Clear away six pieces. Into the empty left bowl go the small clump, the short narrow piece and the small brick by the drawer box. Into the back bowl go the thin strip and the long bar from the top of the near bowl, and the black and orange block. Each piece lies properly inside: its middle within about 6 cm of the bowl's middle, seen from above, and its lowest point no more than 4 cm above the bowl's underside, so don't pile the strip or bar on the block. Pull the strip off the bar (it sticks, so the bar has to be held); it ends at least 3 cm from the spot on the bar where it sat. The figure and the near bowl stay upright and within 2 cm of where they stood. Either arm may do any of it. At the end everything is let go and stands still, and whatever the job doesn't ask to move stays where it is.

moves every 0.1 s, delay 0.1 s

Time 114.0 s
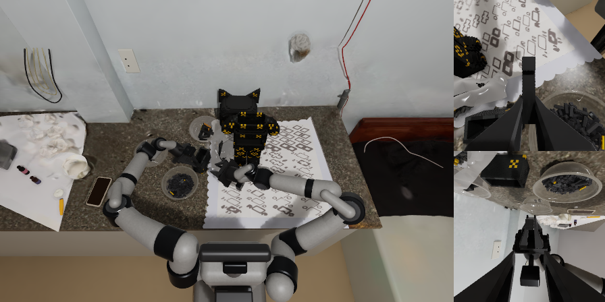C557 R487730374428549549451514414034e597685312 L468748389568570477457512410013e416693315

R526471506499503502500 L496505532504487514490
R526471505499503501500 L496506532504487514490
R525468503 L496505532505487513490
R525466504501502501500e511512485 L497504532506486512490
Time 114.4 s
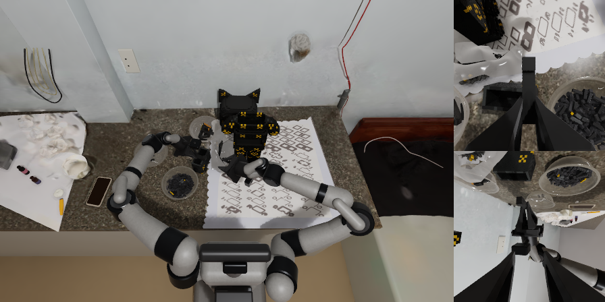C557 R496720374429549550450513415034e603689306 L466751402555583493472510404013e420689318

R526469502501503501500e510515486 L496505532506485511490
R528473501500503502500 L496505532507486510490
R530477499499502501500 L496505532507486510490
R530472498500502501500 L496505531507485511490
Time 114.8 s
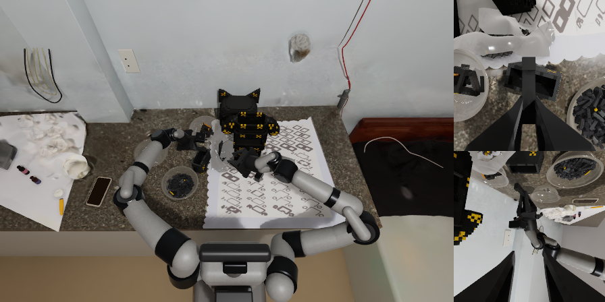C557 R506709374429549551448513416034e606693300 L464753415542590511491516402013e425688322

R530472497501504502500 L497505531508485510490
R530474495501506503500 L498504531509486508490
R531478494500512505509 L496505531510485507490
R531478493499517507509 L495507531510485507490
